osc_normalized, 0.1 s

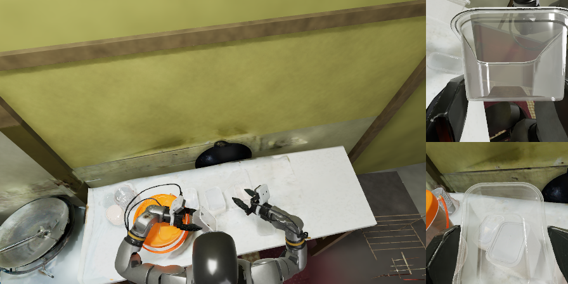R 286 -108 260, 68 67 -30, 57 -74 -36, 69. L 200 54 258, -17 -97 -19, -91 9 39, 59. Camera -100 7 1187, 57 -2 -82, -7 -100 -2

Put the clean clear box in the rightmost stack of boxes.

[0.090, -0.048, -0.082, -0.120, 0.052, -0.085, -0.61, 0.000, 0.000, 0.000, 0.000, 0.000, 0.000, -0.34]
